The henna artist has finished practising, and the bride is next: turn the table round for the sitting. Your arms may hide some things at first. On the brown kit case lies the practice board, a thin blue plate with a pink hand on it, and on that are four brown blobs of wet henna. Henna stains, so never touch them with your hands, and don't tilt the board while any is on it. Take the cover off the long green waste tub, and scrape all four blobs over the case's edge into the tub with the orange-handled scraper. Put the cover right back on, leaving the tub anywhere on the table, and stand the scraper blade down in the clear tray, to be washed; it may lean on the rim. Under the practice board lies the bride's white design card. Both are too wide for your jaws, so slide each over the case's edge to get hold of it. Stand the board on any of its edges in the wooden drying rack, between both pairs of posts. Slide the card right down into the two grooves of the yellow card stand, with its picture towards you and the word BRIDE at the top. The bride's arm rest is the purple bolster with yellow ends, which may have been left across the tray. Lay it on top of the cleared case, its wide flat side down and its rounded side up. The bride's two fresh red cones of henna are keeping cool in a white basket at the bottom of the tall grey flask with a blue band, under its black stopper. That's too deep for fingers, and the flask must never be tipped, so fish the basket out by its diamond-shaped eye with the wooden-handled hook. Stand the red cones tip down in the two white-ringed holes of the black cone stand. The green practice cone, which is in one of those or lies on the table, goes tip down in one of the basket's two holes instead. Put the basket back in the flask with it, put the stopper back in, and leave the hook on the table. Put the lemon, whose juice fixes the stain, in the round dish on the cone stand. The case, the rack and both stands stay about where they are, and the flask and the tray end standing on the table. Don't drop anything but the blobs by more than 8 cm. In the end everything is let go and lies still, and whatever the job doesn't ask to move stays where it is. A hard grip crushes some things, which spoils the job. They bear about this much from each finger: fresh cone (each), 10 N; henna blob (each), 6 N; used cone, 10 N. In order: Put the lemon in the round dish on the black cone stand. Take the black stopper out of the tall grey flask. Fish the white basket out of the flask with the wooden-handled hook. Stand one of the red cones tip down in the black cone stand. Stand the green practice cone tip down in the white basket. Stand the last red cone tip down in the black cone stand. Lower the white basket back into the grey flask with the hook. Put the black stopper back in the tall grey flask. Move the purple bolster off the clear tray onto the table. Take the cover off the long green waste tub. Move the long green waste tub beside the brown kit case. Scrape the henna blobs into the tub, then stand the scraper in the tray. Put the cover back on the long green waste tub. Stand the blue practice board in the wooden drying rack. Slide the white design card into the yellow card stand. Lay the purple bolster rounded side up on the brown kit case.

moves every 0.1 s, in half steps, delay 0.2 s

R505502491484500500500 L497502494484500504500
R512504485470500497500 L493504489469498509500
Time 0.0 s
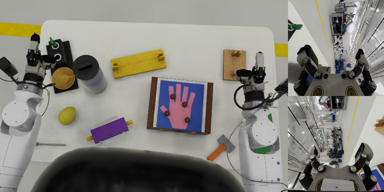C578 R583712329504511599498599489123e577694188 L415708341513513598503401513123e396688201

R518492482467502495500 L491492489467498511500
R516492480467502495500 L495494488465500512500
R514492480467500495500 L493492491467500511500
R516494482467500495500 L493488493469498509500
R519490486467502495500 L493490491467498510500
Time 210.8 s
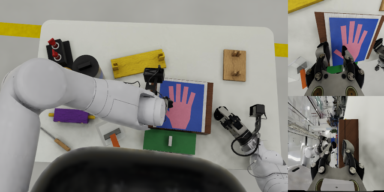C578 R565752294437501577501600500032e594687203 L513748300524592530597478490038e440636286

hold
hold
hold
hold
R500502498 L500506502
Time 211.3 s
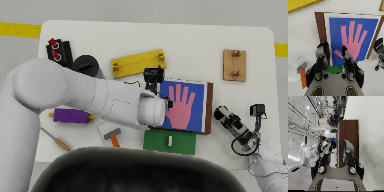C578 R565752294437501577501600500032e594687203 L513748300524592530597478490038e440636286

R500504498 L498514504
R500504498 L500516500
L504514496
Re485510488 L514508495
Re480512486 L519504494
R506498503 L525502491
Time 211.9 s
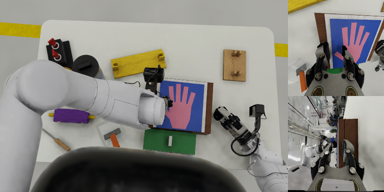C578 R564752294435501576502600499032e593688203 L514751301524592531597478491038e442638285

L531500491
L533500490
L535500492
Re481512488 L535500492
Re478512486 L535500492
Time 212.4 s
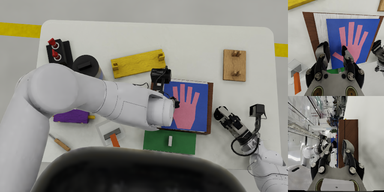C578 R565752294437500577501600500032e591689201 L520751301523592531597479491038e446640284

R504498502 L533500490
L533500490e517516492
L535500490e517518490
L537502490
Re481510492 L537500492
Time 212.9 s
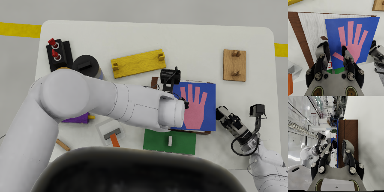C578 R565752294437501578501600500032e589691200 L528751300523592531597479491038e452642282

Re481512490 L535500492
R502498504 L505478493
L477456494
L451458495
L438472486
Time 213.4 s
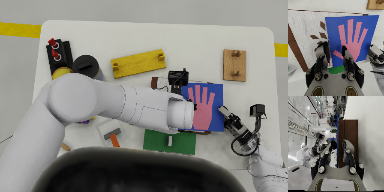C578 R565752294437501577501600500032e587692199 L531747298523592530597479491038e452642282

L444484480
Re483510492 L444486482
Re481510492 L437488478
R504498502 L435490479
L437482478
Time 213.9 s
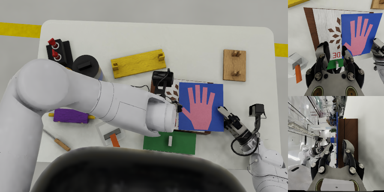C578 R565752295437500577501600500032e585692199 L516742295524592531597478490038e439635286

L440476480
L448478483e460462502
L471486489e484470502
Re483508496 L479482494
Re481508496 L481476492
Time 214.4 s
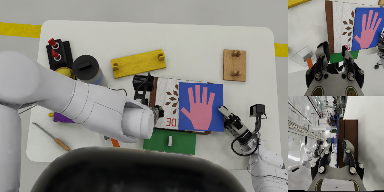C578 R565752294437501577501600500032e584693199 L503737291524592530597478491038e428629287

R502498504 L481476492
L485480494
L489484495
L491486495
L491486495e500474498
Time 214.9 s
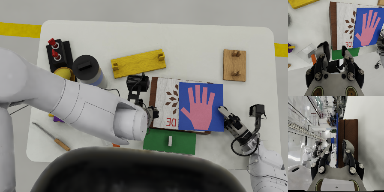C578 R565752294437501577501600500032e582694199 L499733290524592530597478490038e425625287

L491486495e500474498
Re485506495 L491486495
Re483508496 L493492495
L496496498
hold
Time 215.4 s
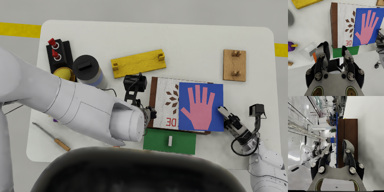C578 R565752295437500577501600500032e581695199 L498730289524592530597478490038e424621287

L498500496
L498500496
L498500496
hold
hold
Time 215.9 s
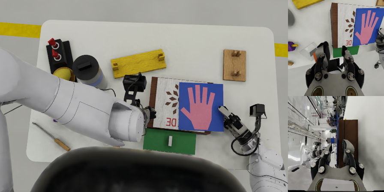C578 R565752294437501577501600500032e580695199 L498729289524592530597478490038e423621287

hold
hold
R500500498500500500468
R500500498500500500468
R500498500500500500481
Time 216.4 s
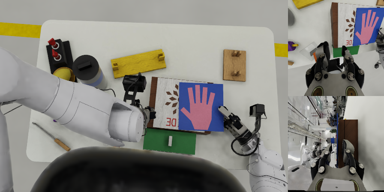C578 R565752294437501577501600500019e580695198 L497729289524592530597478490038e423621287

hold
hold
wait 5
R503466508499500488498
R505434514498500478498
R508418515501498468498
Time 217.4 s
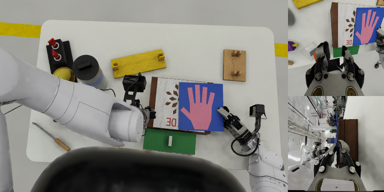C578 R565751295437504578504600498003e582693195 L497729289524592530597478490038e423621287

R508426517500498464498
R508426519500498464498
R510426521500498462498
R508426521500498462498
R508426523500498462498
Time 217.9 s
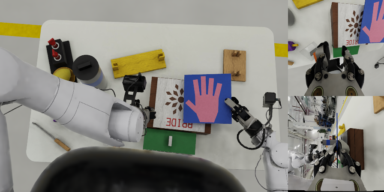C578 R568733300442525578535593496003e592684183 L497729289524592530597478490038e423621287

R511434525500498462498
R511438529500500462498
R513448533500500462498
R514452537500498462498
R519460544500498462498
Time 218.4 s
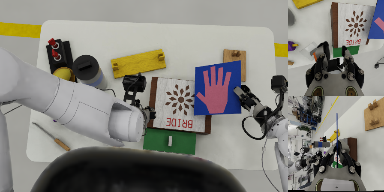C578 R572719307455546577566575493003e601676183 L497729289524592530597478490038e423621287

R517466550500498464498
R520478552500498464498
R520486556500498462498
R524496560498500462498
R527502564498500462498
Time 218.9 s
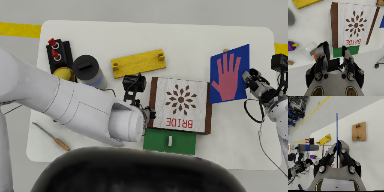C578 R578713319474559576587548492003e608671194 L497729289524592530597478490038e423621287

R527506566498498462498
R525508564498498466498
R515504543500500480498
R510504535498500484498
R514508535498500480498
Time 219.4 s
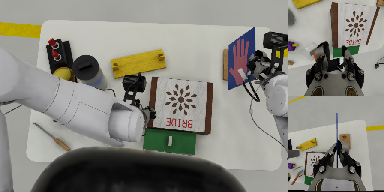C578 R585714334494566575598519492003e609671210 L497729289524592530597478490038e423621287

R512506537500500482498
R507506529499500486498
R504510520499502490498
R503512514
R501516510500500496498
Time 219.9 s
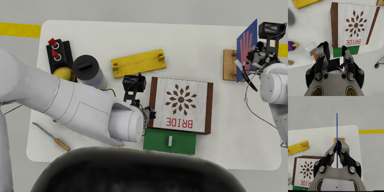C578 R588716341504567574600504491003e607673217 L497729289524592530597478490038e423621287

R503514510
R499512510500498496498
R501512508
R499510508500500496498
R501506506
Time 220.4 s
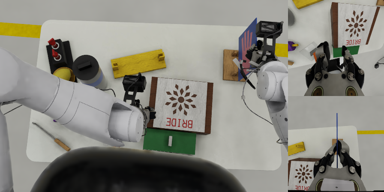C578 R589720343506567574600500491003e606674220 L497729289524592530597478490038e423621287

R496502502
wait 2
R498506500
R500510500
R500518500
R500524500
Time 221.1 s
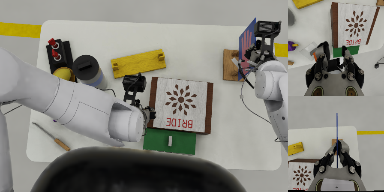C578 R590721343508566574600499491003e605675220 L497729289524592530597478490038e423621287

R498532498
R498532498
R498524498
R498520498
R498518500
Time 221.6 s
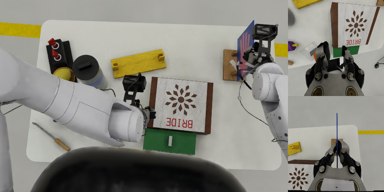C578 R590727343508567574600499491003e603676220 L497729289524592530597478490038e423621287

R498522498
R498520498
R498514498
R498514498
R498516500
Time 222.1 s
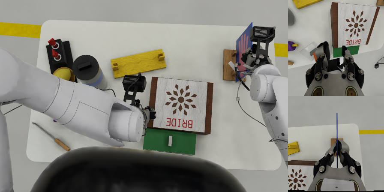C578 R590730343508567574600499491003e602677220 L497729289524592530597478490038e423621287

R498514498500500500533
R498506498500500500533
R498504498498500500524
R498504498498500500507
hold
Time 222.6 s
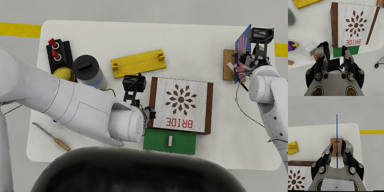C578 R590732343508567574600499491033e602678220 L497729289524592530597478490038e423621287

hold
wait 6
R500478480500498504500
R498454460
R503442451500500504500
R501464468
